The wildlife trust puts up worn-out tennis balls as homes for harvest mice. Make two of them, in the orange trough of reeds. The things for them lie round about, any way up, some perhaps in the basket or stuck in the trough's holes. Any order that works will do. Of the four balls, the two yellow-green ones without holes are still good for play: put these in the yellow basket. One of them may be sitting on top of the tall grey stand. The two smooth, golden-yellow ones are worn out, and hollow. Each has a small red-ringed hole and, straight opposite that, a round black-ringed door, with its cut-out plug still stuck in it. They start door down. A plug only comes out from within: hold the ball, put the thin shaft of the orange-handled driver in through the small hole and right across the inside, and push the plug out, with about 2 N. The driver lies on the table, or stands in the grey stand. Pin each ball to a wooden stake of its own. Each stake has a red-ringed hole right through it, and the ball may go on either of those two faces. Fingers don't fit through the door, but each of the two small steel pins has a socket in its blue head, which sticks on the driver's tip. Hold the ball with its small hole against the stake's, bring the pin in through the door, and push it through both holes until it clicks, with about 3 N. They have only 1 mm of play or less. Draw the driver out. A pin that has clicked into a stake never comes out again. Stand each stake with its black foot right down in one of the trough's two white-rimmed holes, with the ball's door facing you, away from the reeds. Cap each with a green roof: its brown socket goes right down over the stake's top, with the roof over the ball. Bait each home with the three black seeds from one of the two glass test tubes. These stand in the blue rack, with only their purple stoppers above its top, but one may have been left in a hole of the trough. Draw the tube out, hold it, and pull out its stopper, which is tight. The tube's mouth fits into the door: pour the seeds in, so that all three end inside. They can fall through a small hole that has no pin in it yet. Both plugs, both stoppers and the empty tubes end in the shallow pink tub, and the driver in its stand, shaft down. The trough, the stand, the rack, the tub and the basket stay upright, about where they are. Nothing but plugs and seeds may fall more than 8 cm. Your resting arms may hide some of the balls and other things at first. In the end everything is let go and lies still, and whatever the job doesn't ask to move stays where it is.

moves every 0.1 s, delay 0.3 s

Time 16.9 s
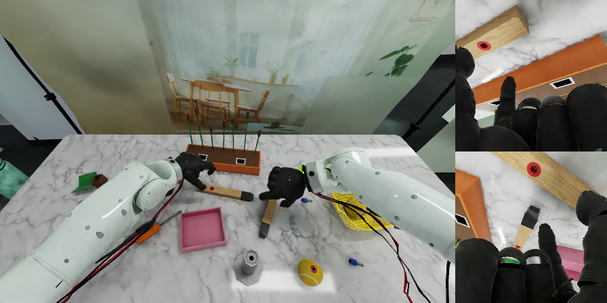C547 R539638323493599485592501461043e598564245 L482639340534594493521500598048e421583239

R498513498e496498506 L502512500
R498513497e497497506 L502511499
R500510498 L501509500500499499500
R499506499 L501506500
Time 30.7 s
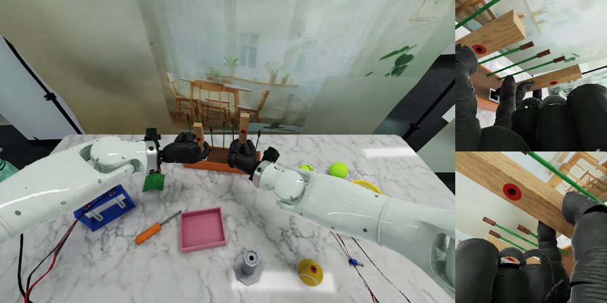C547 R515614364516519597599498484023e582562259 L477607358512534593599497489044e405561252

R499507499
R499507499
R500507500
R500506499
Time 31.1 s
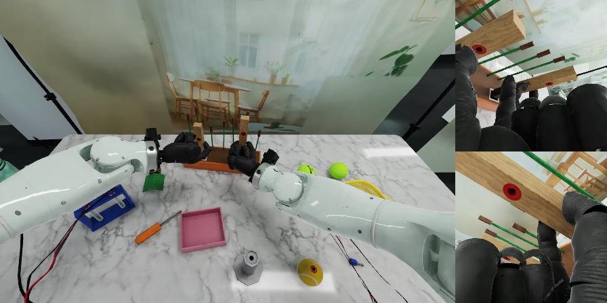C547 R515617364516519597599498484023e580564259 L477607358512534593599497489044e405561252

R500507499
R499508499
R500507499
R500507499
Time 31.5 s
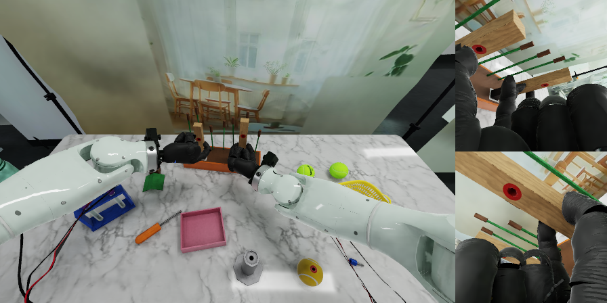C547 R515619364516519597599498484023e579565259 L477607358512534593599497489044e405561252

R500507500
R499507500
R500507500
R500507499501500499490
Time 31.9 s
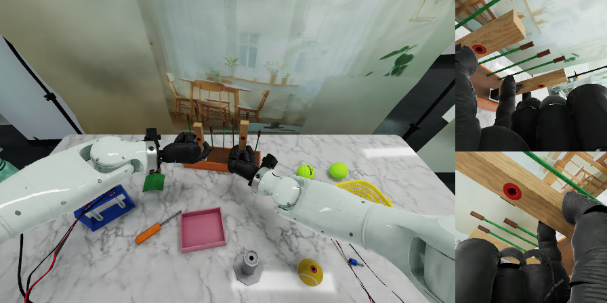C547 R515622364516519597599498484023e577566259 L477607358512534593599497489044e405561252

R500507499
R500507499
R500507500
R500506500
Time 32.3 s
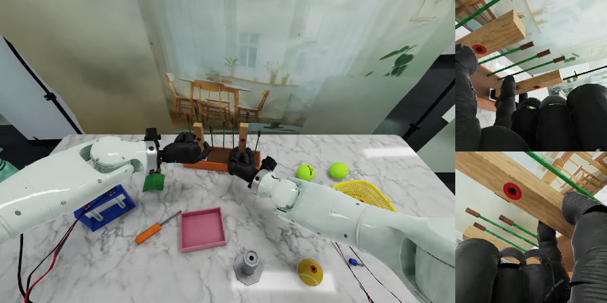C547 R515624364516518597599498484023e575567259 L477607358512534593599497489044e405561252

R499506499
R499506499
R499504499
R499502499
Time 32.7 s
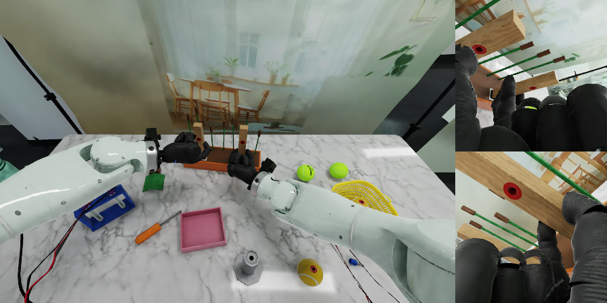C547 R515626364516518597599498484023e573568259 L477607358512534593599497489044e405561252

R499502499
R499502499
R500502499
R500502499
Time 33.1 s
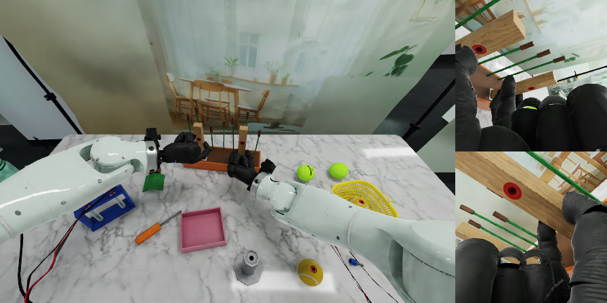C547 R514627364516518597599498484023e572569259 L477607358512534593599497489044e405561252

R500502499
hold
R500500500
hold
hold
hold
R500500500500500500528
R500500500500500500528
R500500500500500500518
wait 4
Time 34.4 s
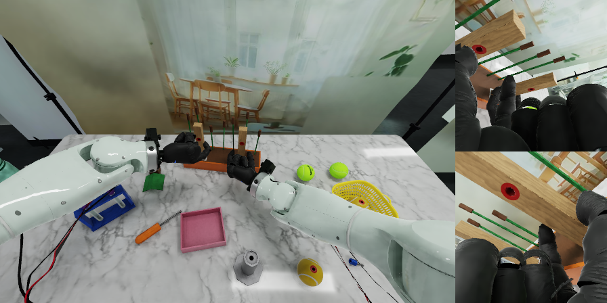C547 R514627364516518597599497484043e572569259 L477607358512534593599497489044e404561252

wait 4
R499497485 L496502493497494495500
R499495471 L492505487494489490500
R497498477 L495507488496494494500
R508500480494502504500 L495506489496494494500
R521499478490506507500 L493504488495491491500
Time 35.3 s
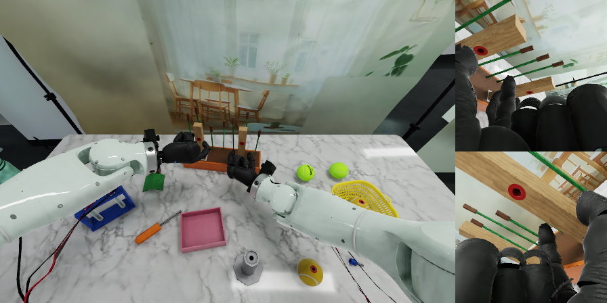C547 R515626361517517597599498483043e576568258 L475607357508536593600491495044e403561250

R520499482491505506500 L495506488495493493500
R520499485491505507500 L495507488495493493500
R527499486490506508500 L493505487495491491500
R525501489492505505500 L494506488496493493500
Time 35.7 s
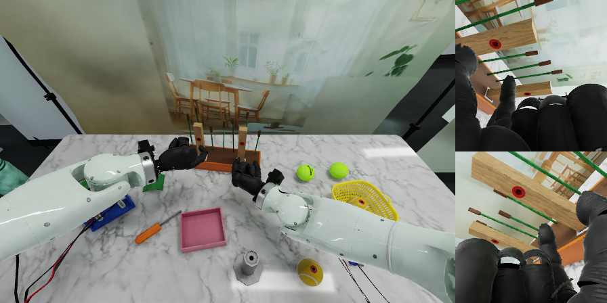C547 R520626352520527594598502478043e587566253 L473609352502541591598481507044e400564245

R525501490491505506507 L495505488496492492500
R529501489489506508507 L493505487495490490500
R527500492492505505500 L495505488496493493500
R525500492492505505506 L495505488496493493500
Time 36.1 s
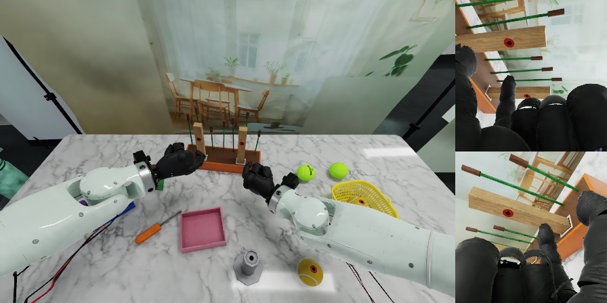C547 R530626347524541588595508470045e596563248 L470611348496547588594471520044e397566239

R529501490489506508506 L493504488495491490500
R527500492491505506500 L495505488496493492500
R527499492492505505506 L494505488496492493500
R529500490490507507506 L493505487495490491500
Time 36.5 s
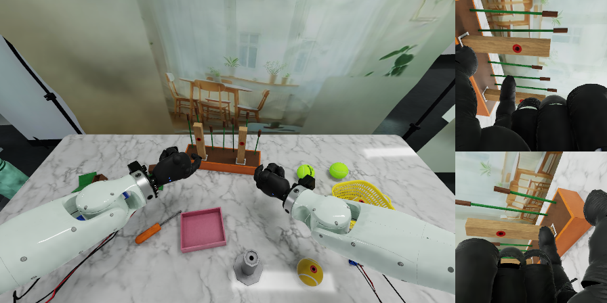C547 R541626344526556579591512461052e603559243 L467613344491554584586462534044e396567234

R527500492492506505500 L495505489496493492500
R525500492492505506506 L495505489496493492500
R530501490489506508506 L493505488495490491500
R528500493492505505500 L496505488495493493500
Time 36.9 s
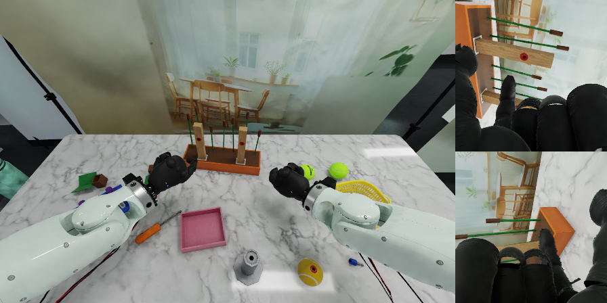C547 R553627340527568568586514451058e610555238 L464615339487560579576455547044e394569230

R527499493492505505506 L495504488495493492500
R529501490489506508506 L492504488495490490500
R527500493492505505500 L495505489496492493500
R528500494492505505506 L495505489496493493500
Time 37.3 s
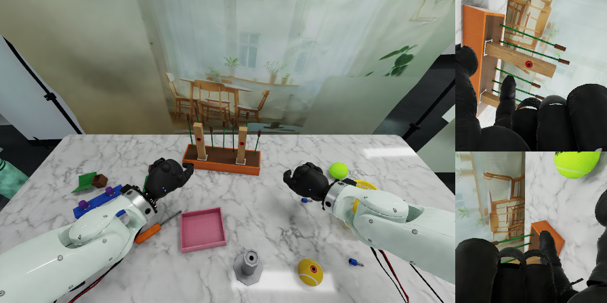C547 R564627337525579555580515442064e614550234 L462617335486567573564450559044e394570226

R532501491489507507506 L493504488495491490500
R530499494492506505500 L494504489496492492500
R528499495492505505500 L495504489496492493500
R532500492490507507500 L493505488495490491500
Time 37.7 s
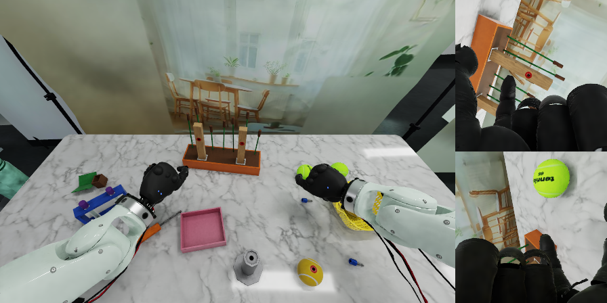C547 R575628333520589541574514434071e617546230 L459618330485574566549448569044e393571222

R530498495493506505500 L495504489496493492500
R529499494492505505500 L495504489496493492500
R531501491489507508500 L492505488495490491500
R530499495492506505500 L495504489496492493500
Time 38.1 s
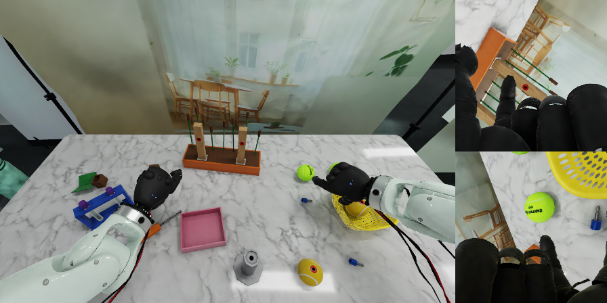C547 R587628329515595527566510426073e620543227 L456620326486579559534447578044e393572218

R529500495492506505500 L496504489496492492500
R532501492490507507500 L494505488495490490500
R530501494492506505500 L495504490496493492500
R528508495494505505500e497508502 L495504489496492492500
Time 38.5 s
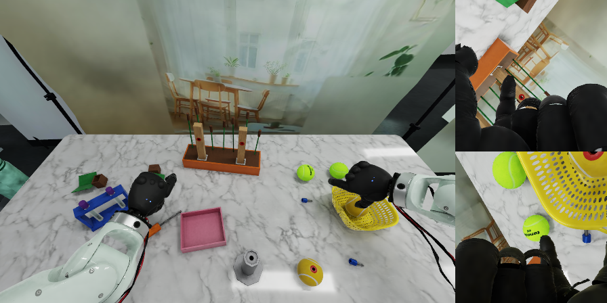C547 R598629326507599512559506420073e621541225 L453622321489584553518450584044e393572215

R527516494493505506500e495513506 L492504487495490490500
R522515494494505503500 L495504490496493493500
R510506498497502501500 L494504489496492493500
L492506486494488489500
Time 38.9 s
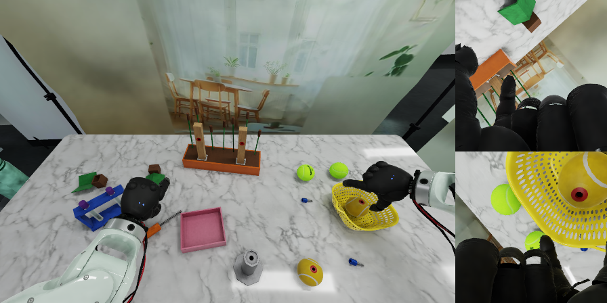C547 R609631323499600500553501415073e620542226 L450624317494589546500454589045e393573212

L492507484493487487500
L491506484494488488500e508508478
L491506484494488488500e510509475
L490508482493487487500
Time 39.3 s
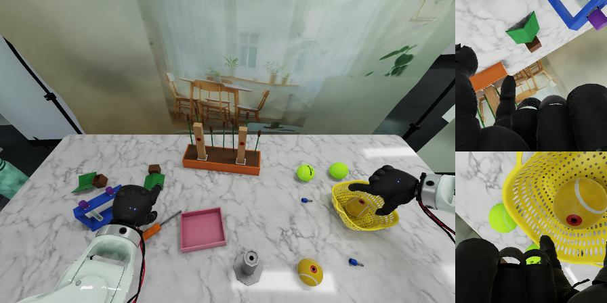C547 R613634322497600496550498414073e619544227 L447626312500593538481463591045e393573207

L490508484493486488500
L490508485493487488500e514509477
L492507485494488488500e518511474
L491508485494488489500
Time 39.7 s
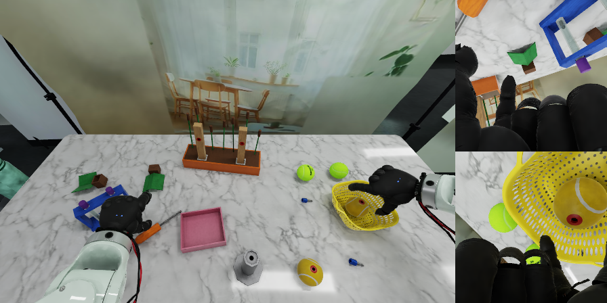C547 R613634322497600496550498414073e619544227 L443629305511595530459477588045e396576199

L494506490496491493500
L496506494498495496500e516508486
L498508495498497496500e519509484
L497509495498496496500
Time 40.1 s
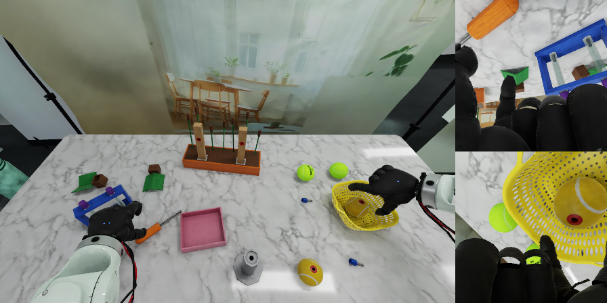C547 R613634322497600496550498414073e619544227 L440632299521595524443492582045e401579192

L497509496498496498500
L498508496498497498500
L498508496498497497500e516506490
L498507497499497498500e518507488
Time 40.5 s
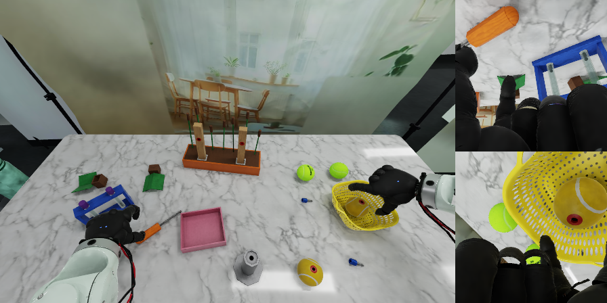C547 R613634322497600496550498414073e619544227 L439634298524594523439496579045e406581187

L498506497
L499503499
hold
hold
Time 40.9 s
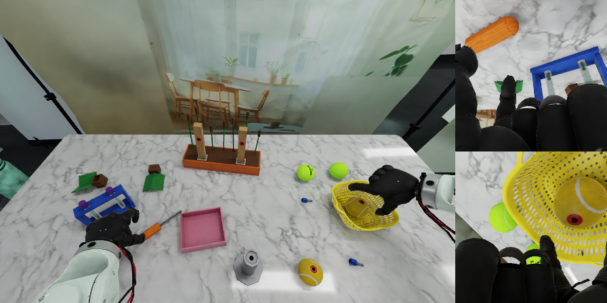C547 R613634322497600496550498414073e619544227 L438637297526594523436499577045e411583185

hold
R499510500502500498500 L501512502
R498518500502500497500 L502521504
R497519496500500498500 L502519503
R499516497501500499500 L502515503
R501514498 L502513503
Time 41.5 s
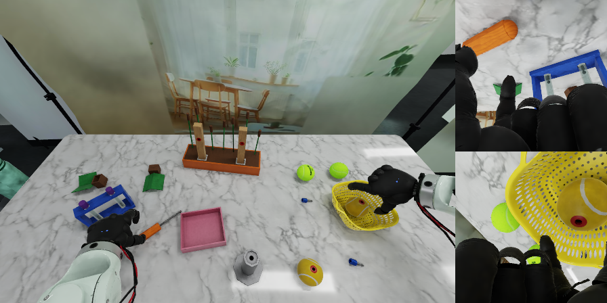C547 R613635323499600498550499414073e619544227 L438640297526594523436499577045e412584185

R500514497500500499500 L503513501e511505499
R500510498 L502510501e511504499
R500507498500500499500 L501506501
R501507499 L500506501
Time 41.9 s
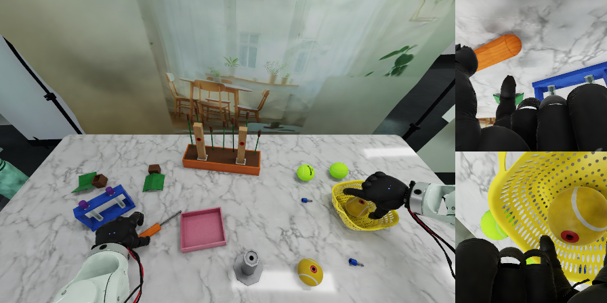C547 R612641323500600500551500414073e617547229 L439646298526594523436499577045e415586186

R501508498 L501506502
R500509498 L501507501
R500509498 L502507501
R500506498 L502505501
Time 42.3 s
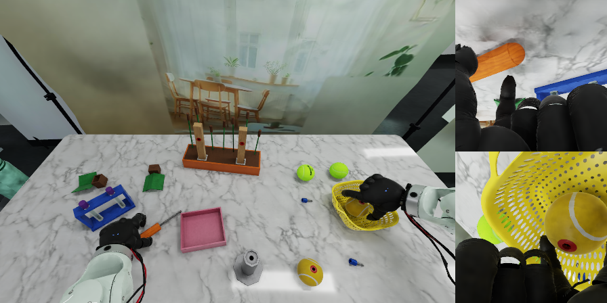C547 R612644323501600500551500414073e617549229 L439649298526594523436499576045e418587186

R501503498499501500460 L502502501500501499460
R501501499500501500460 L501500501500501499460
R500501499500500500460 L499500500500500500485
R500502499500500500460 L499500500500500501485
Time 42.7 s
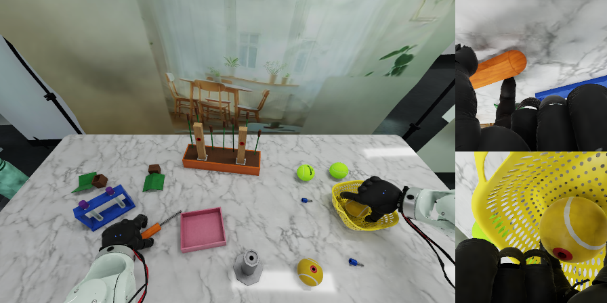C547 R612646322501600500550500414066e616550230 L440651299526594522436500577032e419588186

R500501499500500500460 L499500500500500500485
hold
hold
hold
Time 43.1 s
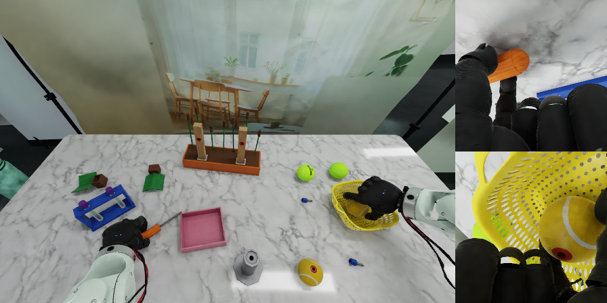C547 R612646322501600500550500413060e616550230 L440651299527594522436500577019e419587186

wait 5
R500485499 L500486500
R500469499 L500471499
R499460502 L498470493501495500490
R495459504 L496478485501491500490
R493460503 L497484480500490499490
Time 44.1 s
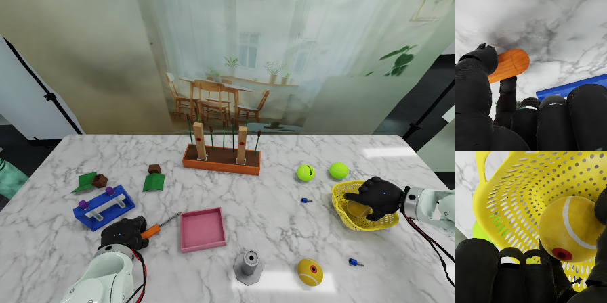C547 R612643321501600499550498413060e617548228 L440648298527594521436501577019e418587185

R495472503 L499489487500494499490e519501483
R485480502 L498497484500493499490e529502477
R474481499 L494502476500488499490
R468477500 L494504471500487499490
